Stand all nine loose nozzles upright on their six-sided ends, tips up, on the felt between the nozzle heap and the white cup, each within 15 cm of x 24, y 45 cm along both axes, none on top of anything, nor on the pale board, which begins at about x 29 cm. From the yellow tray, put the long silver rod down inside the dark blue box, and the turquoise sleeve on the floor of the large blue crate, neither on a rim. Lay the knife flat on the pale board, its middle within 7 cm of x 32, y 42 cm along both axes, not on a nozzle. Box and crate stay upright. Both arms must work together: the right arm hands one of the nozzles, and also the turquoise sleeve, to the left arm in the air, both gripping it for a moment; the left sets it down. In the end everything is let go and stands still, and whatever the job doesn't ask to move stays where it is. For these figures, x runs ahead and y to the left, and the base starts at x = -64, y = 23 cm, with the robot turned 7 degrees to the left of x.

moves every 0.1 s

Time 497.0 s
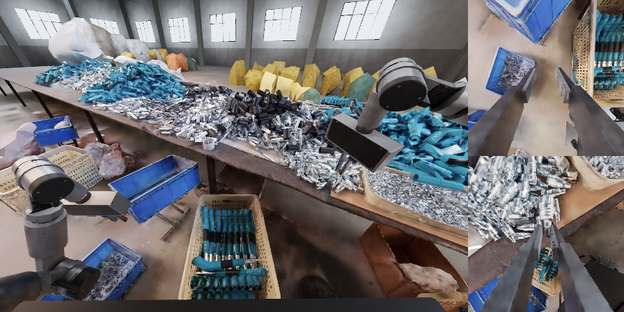C535 R590587354515596524540516410011e634526298 L400628333499596528600500501027e391618289 E500534

R441507533504503520490e485520519
R416507545505505529490e478531526
R402506551504509535490e472540529
R397503554501512540490e467547529
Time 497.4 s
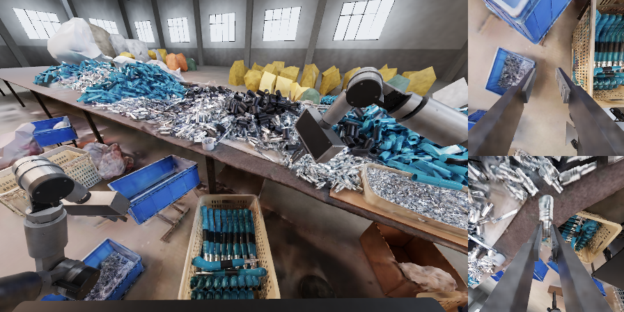C534 R550589375472591531516536408011e624541310 L400628333499596528600500502027e391618289 E500534

R404500556497515542490e465553525
R417501558494519543490e463558520
R436506557491521540490e465558512
R456512551489520535490e467552506
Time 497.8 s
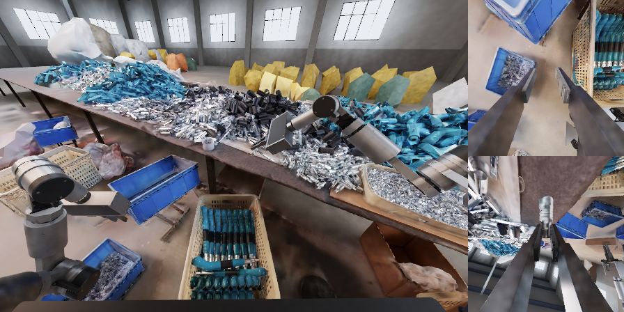C534 R517590399433564537469521407011e609563317 L400628333499596528600500502027e391618289 E500534

R473519544489519529490e473544501
R485519532491515521490e480533498
R493515519494509512490e488520498
R498508506497503504490e495508499
